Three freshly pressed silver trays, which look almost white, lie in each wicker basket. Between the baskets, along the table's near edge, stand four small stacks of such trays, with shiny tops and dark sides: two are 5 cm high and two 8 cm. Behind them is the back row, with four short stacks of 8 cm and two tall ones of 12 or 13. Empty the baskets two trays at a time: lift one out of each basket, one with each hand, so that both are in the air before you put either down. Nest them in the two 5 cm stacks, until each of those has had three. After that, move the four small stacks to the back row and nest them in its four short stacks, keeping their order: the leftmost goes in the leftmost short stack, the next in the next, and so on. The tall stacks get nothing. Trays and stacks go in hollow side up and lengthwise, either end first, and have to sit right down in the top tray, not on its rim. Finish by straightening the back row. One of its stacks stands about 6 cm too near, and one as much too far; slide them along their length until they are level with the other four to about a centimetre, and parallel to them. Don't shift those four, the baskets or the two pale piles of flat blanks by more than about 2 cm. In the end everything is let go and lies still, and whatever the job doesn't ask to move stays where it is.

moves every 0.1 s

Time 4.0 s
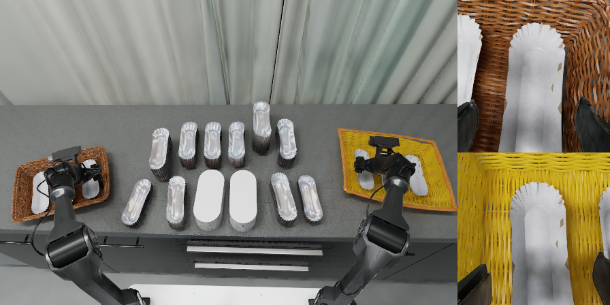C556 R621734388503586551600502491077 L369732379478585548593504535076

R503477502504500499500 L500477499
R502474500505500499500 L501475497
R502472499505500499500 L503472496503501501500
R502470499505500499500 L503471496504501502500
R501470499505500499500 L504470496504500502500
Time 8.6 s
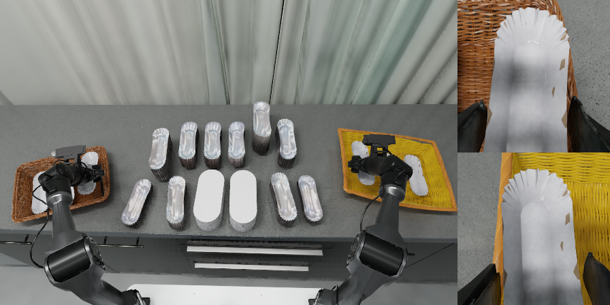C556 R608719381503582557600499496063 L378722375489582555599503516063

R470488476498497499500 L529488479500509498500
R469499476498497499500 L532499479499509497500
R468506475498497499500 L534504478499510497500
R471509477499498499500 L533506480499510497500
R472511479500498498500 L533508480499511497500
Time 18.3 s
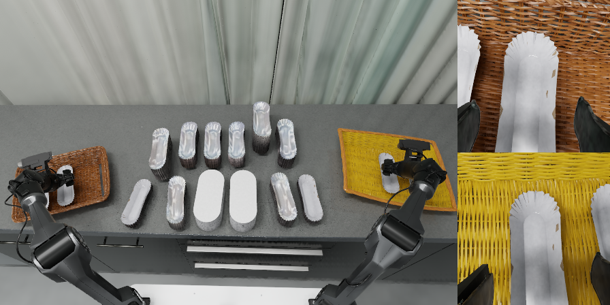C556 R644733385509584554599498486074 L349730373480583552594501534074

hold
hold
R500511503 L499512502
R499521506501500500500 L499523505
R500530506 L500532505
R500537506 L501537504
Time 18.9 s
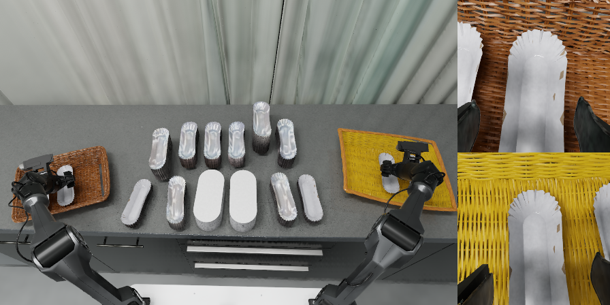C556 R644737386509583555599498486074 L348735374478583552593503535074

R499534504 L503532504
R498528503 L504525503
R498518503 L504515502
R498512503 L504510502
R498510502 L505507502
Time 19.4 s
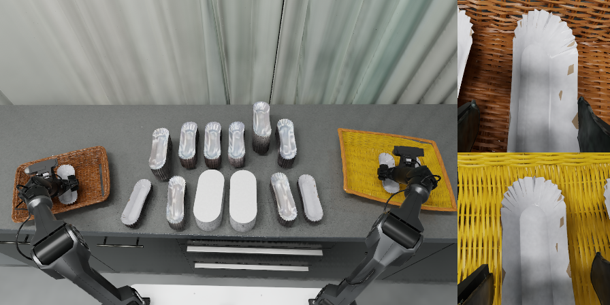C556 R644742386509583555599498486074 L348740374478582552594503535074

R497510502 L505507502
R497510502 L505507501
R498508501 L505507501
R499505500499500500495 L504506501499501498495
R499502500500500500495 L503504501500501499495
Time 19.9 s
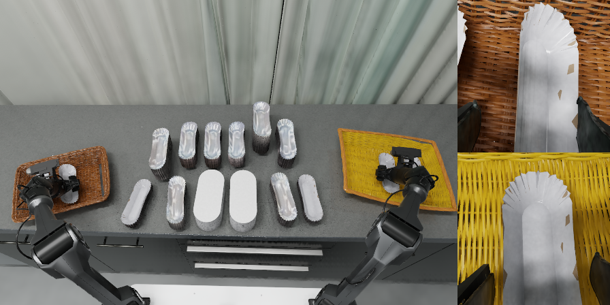C556 R644745387509583555599498486071 L349742374479583552594502535071

R500501500500500500490 L502502501500501499490
R500500500500500500490 L501501500500500500490
R500499500500500500490 L500500500500500500490
R500499500500500500490 L500500500500500500490
R500499500500500500495 L500500499500500500490
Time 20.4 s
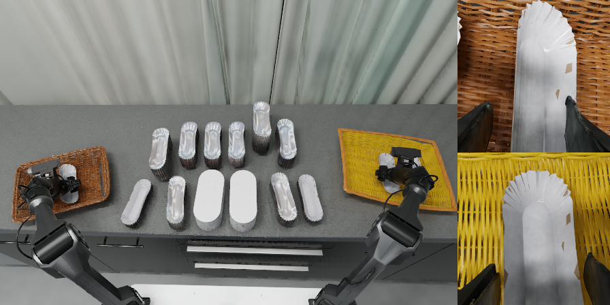C556 R643745387509583555599498486063 L349742375480583552594501534053

R500499500500500500495 L500499499500500500490
R500499500500500500495 L500499499500500500494
R500500500500500500505 L499499500
hold
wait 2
R492490497 L505490499500502500500
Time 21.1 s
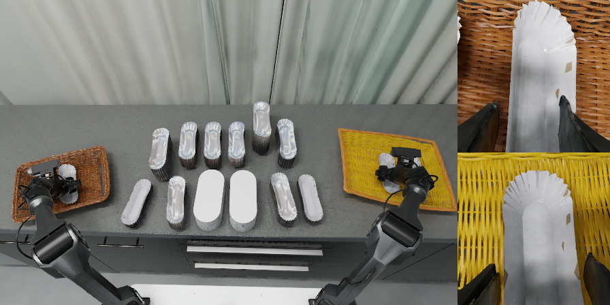C556 R643745387509583555599498486063 L349742375480583552594501534045

R484480493500499500500 L509480497500504501500
R474467488500498500500 L518469494500507500500
R468457486500497500500 L524461493500509501500
R463455483499496500500 L530459491500510501500
R462457482499497500500 L534461491501511500500
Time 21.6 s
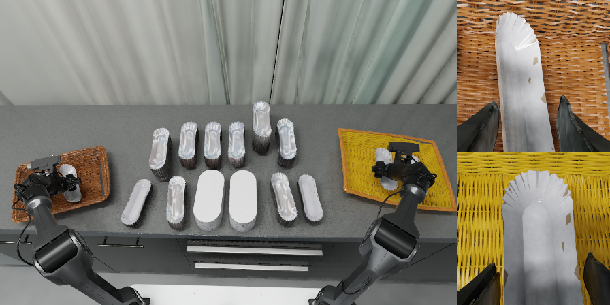C556 R633730383508582556599498489063 L356731372485583554597502526045

R462467481499497501500 L535470490500511500500
R462475481498497501500 L537478489500511499500
R469484484498498501500 L533488491499509499500
R468492484498498501500 L535495491499509498500
R465497483498497501500 L536500490499509498500
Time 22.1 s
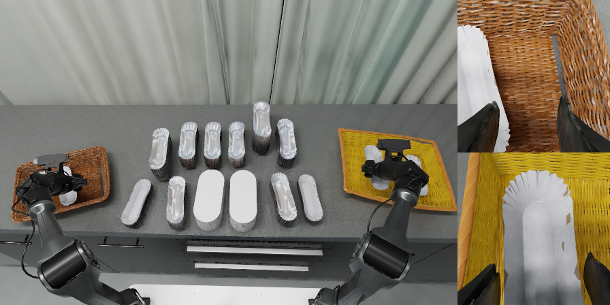C556 R618719377505582557600498494063 L369721368490582556599503513045

R468500484498497501500 L534502491499508498500
R467502485498497501500 L535504491499508498500
R465505485499497501500 L537505490499508498500
R468507486 L534506491499508498500
R469508487499498500500 L534507492499508498500
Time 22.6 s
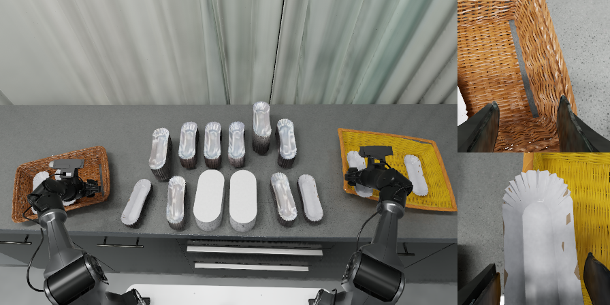C556 R602717370501582557600499500063 L382721363496582557600503502045

R468507487499498500500 L535507492500509498500
R471508488 L532508492499508498500
R470508488499498500500 L533509493499508498500
R471509489499497500500 L531509494499507498500
R474510490498497500500 L530510494499507497500
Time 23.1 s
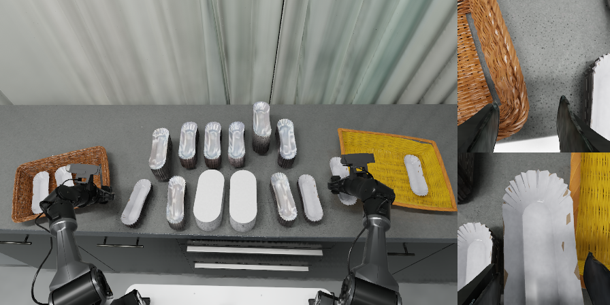C556 R587717364497582557600500505063 L395721359503582557599503490045

R484510494 L521509496499505497500
R489514497 L518509497499504498500
R492517499 L517510498499504498500
R493518499 L517510498499504498500
R494517500499500499500 L514510499498503497500
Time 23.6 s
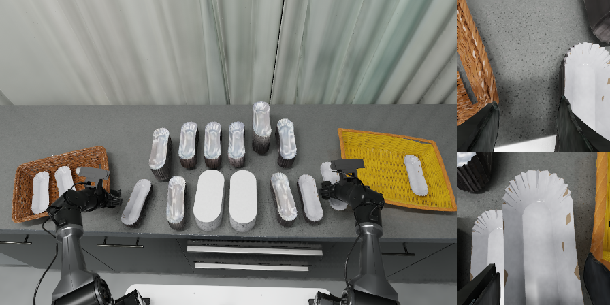C556 R580719361496582557600500507063 L402722357506581558599504484045

R496515501 L512509500498503497500
R498514502 L511510500498502497500
R498514502 L511510499498502497500
R498514502 L511510499498502497500
R499514502 L510509500498502498500
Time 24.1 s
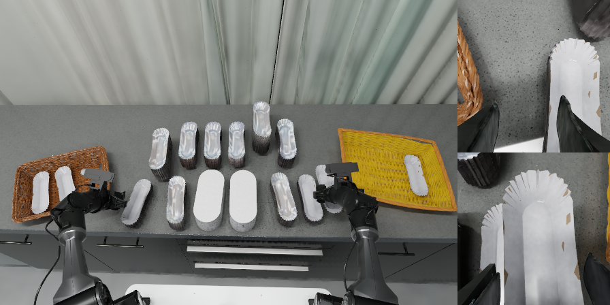C556 R577721360495582558600500508063 L405722356508581558598504481045

R501512502 L507509501498502498500
R503511503 L504509502498501498500
R505510504 L502509502498500498500
R505509505 L502509502498500497500
R505509504 L502509502497500497500
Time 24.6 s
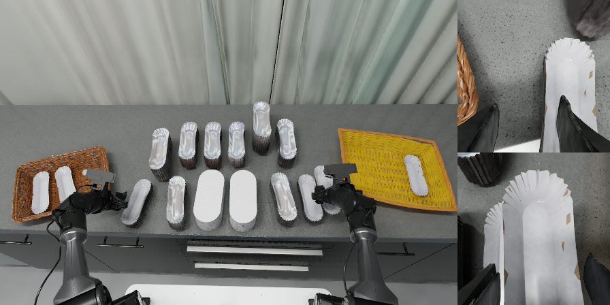C556 R576722359495582558600500507063 L406722356509581558598504480045

R505510504 L502509502497500497500
R504509504 L502509502497500497500
R503508503 L502507501498500498500
R502506502 L501504501
R501503501 L501502500
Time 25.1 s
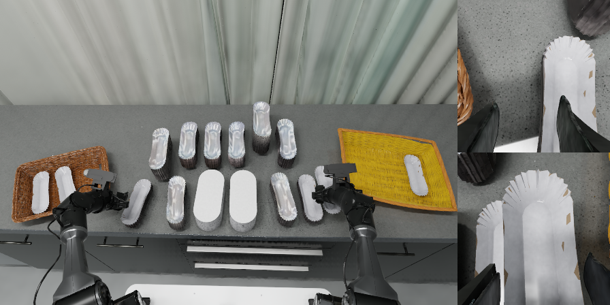C556 R578724360497582557600499507063 L406724356510582557598502480045

hold
hold
hold
L490489506502495501507
L480478512504490501507
L467474515504484501511
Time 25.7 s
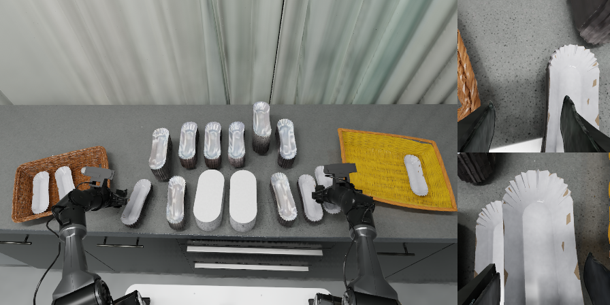C556 R578724360497582557600499507063 L404721359508581559599501485053

L458475514502481501508
L464483509501484501500
L463489508500486501508
L459492508500488502507
L459493508500489502500
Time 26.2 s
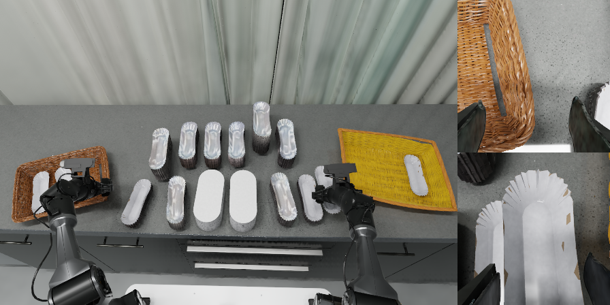C556 R578724360497582557600499507063 L390717364496580559600501505065

L457495508500489502508
L455497508500490502508
L458497507500491502500
L457499508500489503500
L456499508501487503500
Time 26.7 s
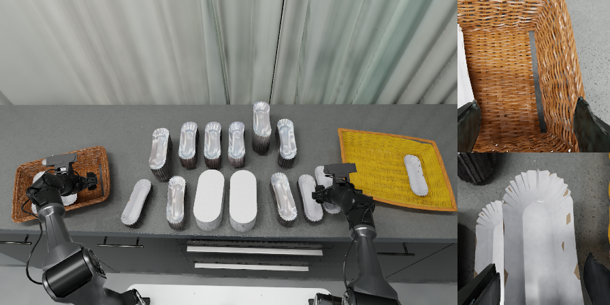C556 R578724360497582557600499507063 L375720368490582556598499519073

L458498508501487503500
L456497509503486504500
L455495510503486505500
L456493510504486505500
L468489506504490505500
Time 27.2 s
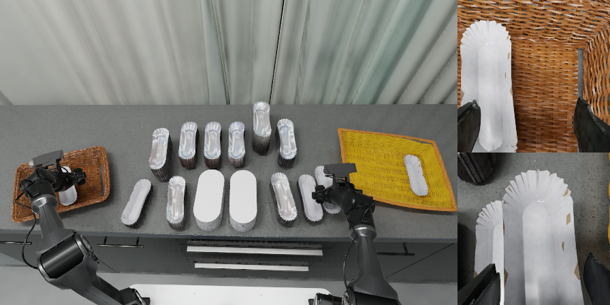C556 R578724360497582557600499507063 L361726372482583552594498535073

L474491502503492505500
L477493500502493505500
L477494500501493505500
L478492499502494505500
L480489499502495505500
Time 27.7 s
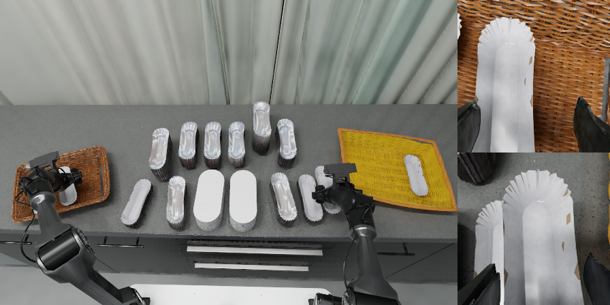C556 R578724360497582557600499507063 L356731373479585549590498543073

L482487499502495506500
L483486499502496506500
L484485499503496506500
L484485499503496506500
L484484499503496506500
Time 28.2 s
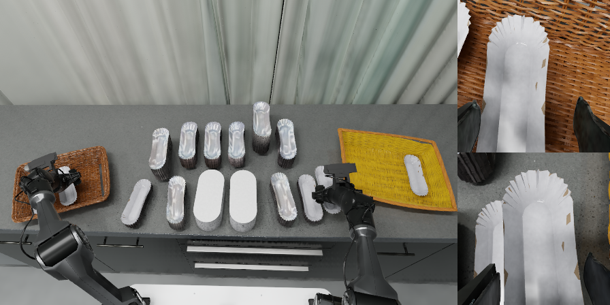C556 R578724360497582557600499507063 L353735373478586547588497547073

L486481499503497506500
L488479498503499507500
L489478498503499507500
L490478497503499507500
L490478497503499507500
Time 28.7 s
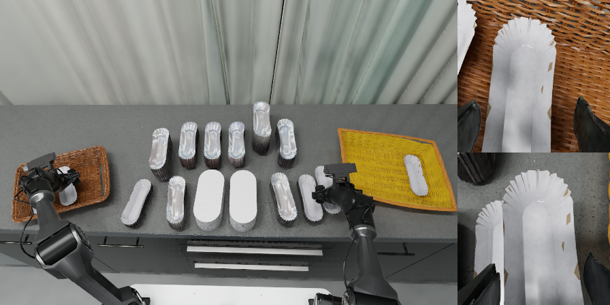C556 R578724360497582557600499507063 L351734373477586546588498548073

L492480498503499506500
L494484499503500504500
L497490500502500502500
L499496500
hold
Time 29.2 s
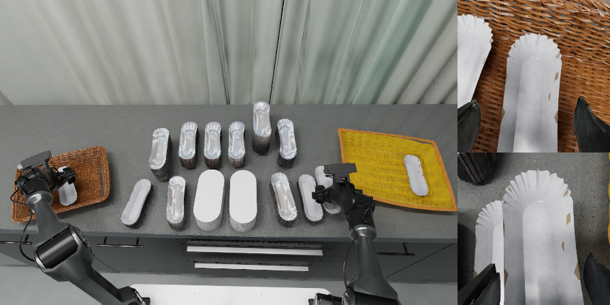C556 R578724360497582557600499507063 L349730373473583548587501549073

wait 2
L501511502
L501522504501502500500
L502531504
L502537502
L502533501
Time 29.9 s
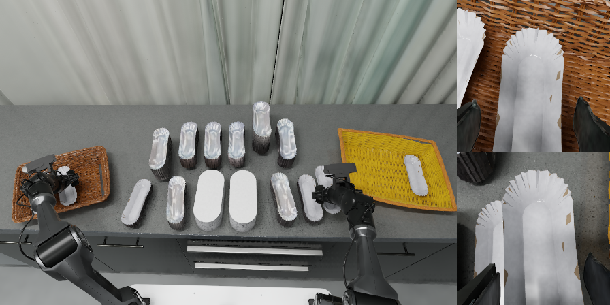C556 R578724360497582557600499507063 L349736374472582550588501547073

L502527500
L501518500
L501513500
L502510499
L502510498
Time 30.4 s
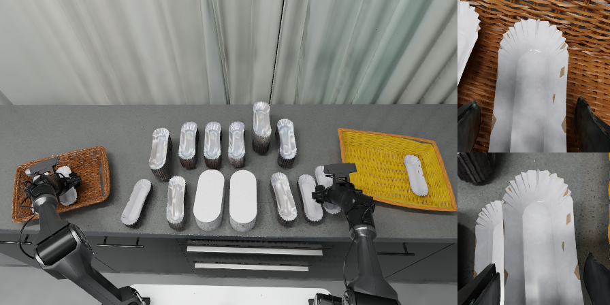C556 R578724360497582557600499507063 L349740374472582550588501547073

L502510498
L502508499
L501505499499500499495
L501502500499500499495
L501501500499500500490
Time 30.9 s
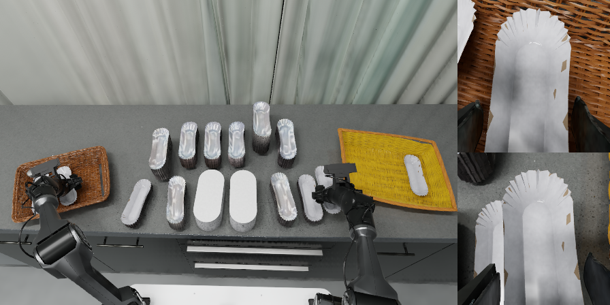C556 R578724360497582557600499507063 L349742374473583549588500547067

L501500500500500500490
L501499500500500500490
L501499500500500500490
L501499500500500500495
L501499500500500500495
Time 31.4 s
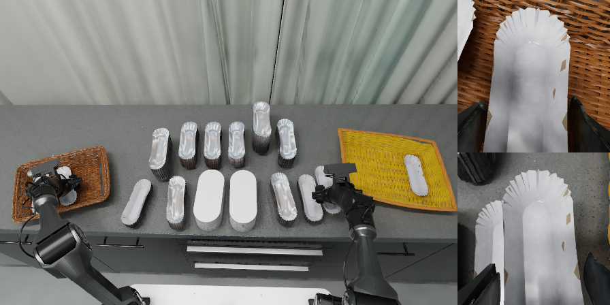C556 R578724360497582557600499507063 L349742374473583549588500547063

L508487498500504500495
L515474496500507501505
L526460492500512501500
L534452490500515501500
L539458489500516500500
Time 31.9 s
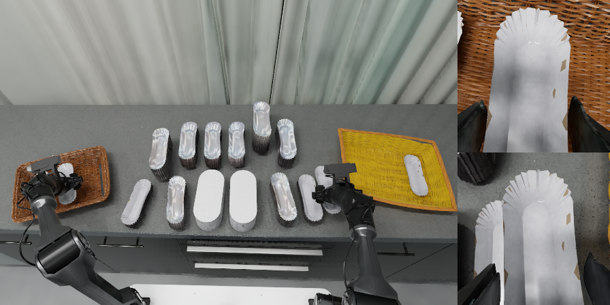C556 R578724360497582557600499507063 L357731371479583552593501536063

L541466490500516500500
L538476491500514500500
L540488489500513499500
L543496488499514498500
L543499489499513498500
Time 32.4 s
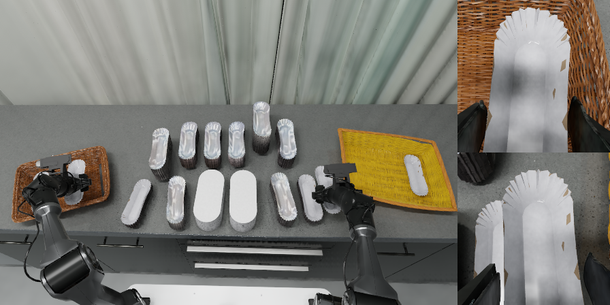C556 R578724360497582557600499507063 L371721367487582556598503519063

L544502489499514498500
L545504489499514498500
L543506490499514498500
L544508490499514498500
L544509490499513497500
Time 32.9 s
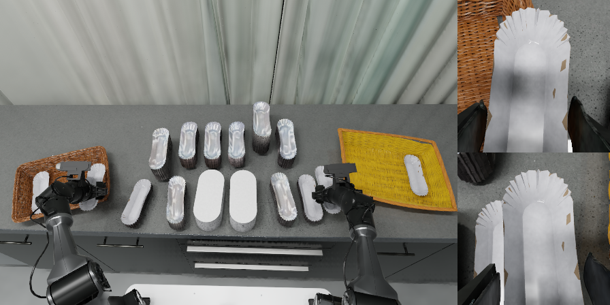C556 R578724360497582557600499507063 L388721362496582557600505500063

L542509490499512497500
L530508494499509497500
L525509495499508497500
L523509496498507497500
L523510497498507497500
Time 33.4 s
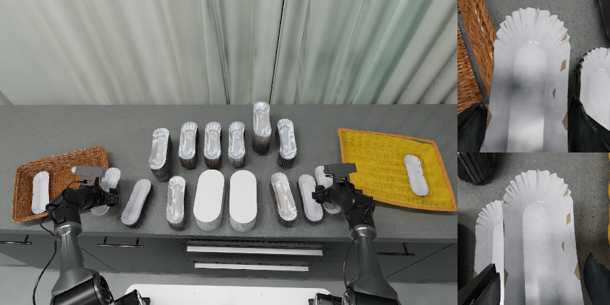C556 R578724360497582557600499507063 L398722358502581558599505489063

L521509498498506497500
L517509498498505497500
L515509499498504497500
L514509499498504496500
L513509499498504496500
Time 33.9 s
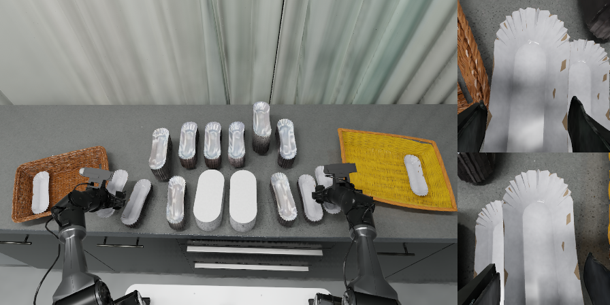C556 R578724360497582557600499507063 L403722357505581558598506483063

L513509499498504496500
L512508500498503497500
L510508501498502497500
L507508501498502496500
L504508502498501497500
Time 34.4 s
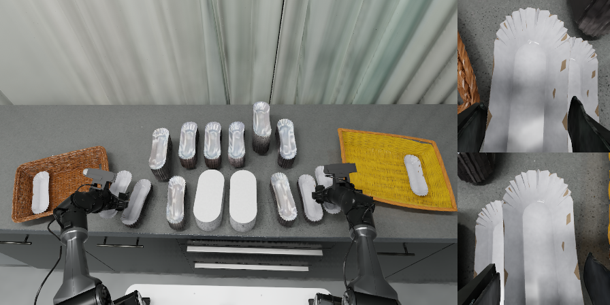C556 R578724360497582557600499507063 L406722356507581558598506480063

L504508502498501497500
L503508502497500496500
L503507502498500497500
L502506501498500498500
L501504500
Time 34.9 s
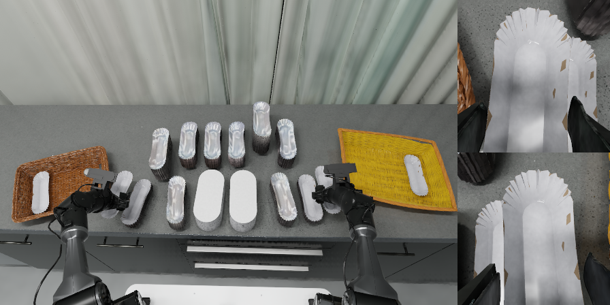C556 R578724360497582557600499507063 L406724356509582557598503480063

L501503500
L501502500
hold
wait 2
R489503500 L512503500
R478506500 L523505500500501499500
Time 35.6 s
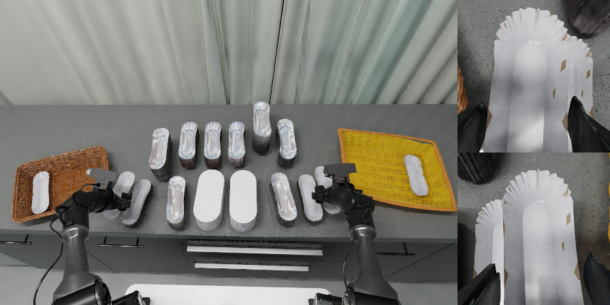C556 R577725360497583556600499507063 L409725357511582556598502479063

R470512500500501501500 L529511500
R468516500 L527513501502499500500
R477519501 L517516502503499501500
R486521502 L508518502503498502500
R494518503 L501514503503499502500
